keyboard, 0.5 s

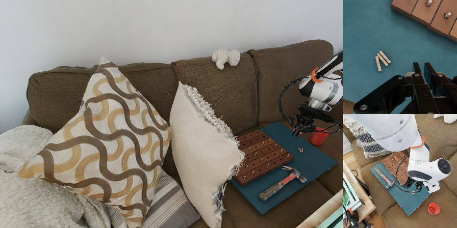R 710 753 860, -24 95 -19, -81 -8 58, 13. Camera 880, 3 60 80, 100 -5 0

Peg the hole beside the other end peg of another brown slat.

> d27 f2 i5 q5 l5
